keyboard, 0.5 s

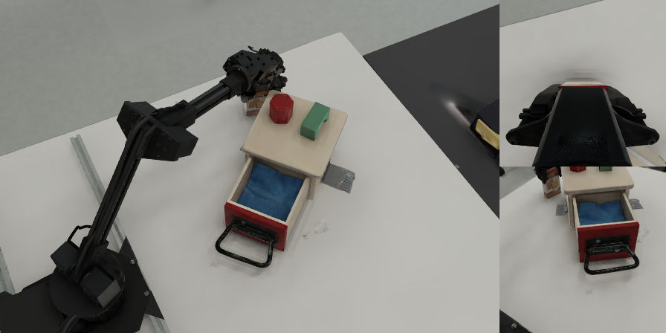R 10 909 724, -8 94 34, 98 0 21, 49. Camera 977, -1 85 52, 100 1 0

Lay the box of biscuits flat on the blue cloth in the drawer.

> a8 r35 i1 q1 l2 x43
